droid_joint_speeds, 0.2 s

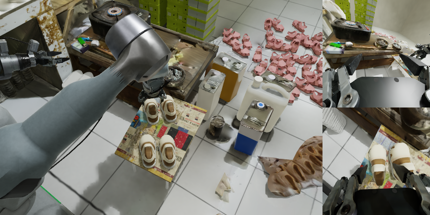R joints 54 71 -126 86 120 -25 -10, 564 -139 79, 20 19 -96, 70 -72 0, 74. L joints 89 -59 -52 -129 -53 35 8, 471 257 231, 90 -35 -27, -27 -92 29, 101. Camera 5 -572 927, 52 35 -78, 56 -83 0

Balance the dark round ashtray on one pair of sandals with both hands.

[0.18, -0.10, 0.00, 0.05, 0.13, -0.10, -0.03, 0.26, -0.26, 0.20, 0.56, 0.24, -0.53, -0.29, -0.42, 0.00]
